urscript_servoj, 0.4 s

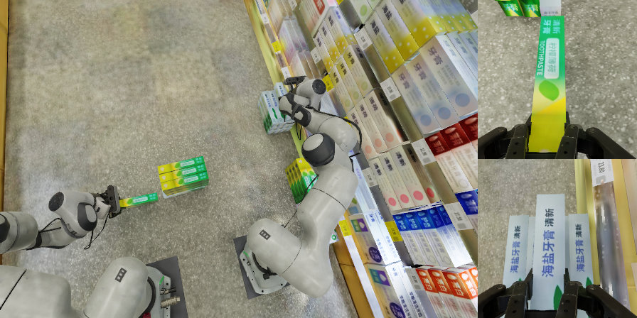R joints 128 -80 -147 -63 -32 154 -23, 726 -621 205, 41 0 -91, -1 -100 -1, 38. L joints 56 64 -18 -127 34 176 101, 379 342 71, 1 -34 -94, -100 -3 0, 38. Camera 101 -24 1317, 28 -21 -94, -26 -96 13
servoj([2.2266, -1.3952, -2.5735, -1.0968, -0.5619, 2.6798, -0.3937]) # right
rq_move(145) # right
servoj([0.9826, 1.1187, -0.3056, -2.2210, 0.5878, 3.0705, 1.7617]) # left
rq_move(145) # left

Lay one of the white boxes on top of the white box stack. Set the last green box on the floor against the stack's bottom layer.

servoj([2.2774, -1.5009, -2.5745, -0.9550, -0.5520, 2.6579, -0.4273]) # right
rq_move(255) # right
rq_move(255) # left
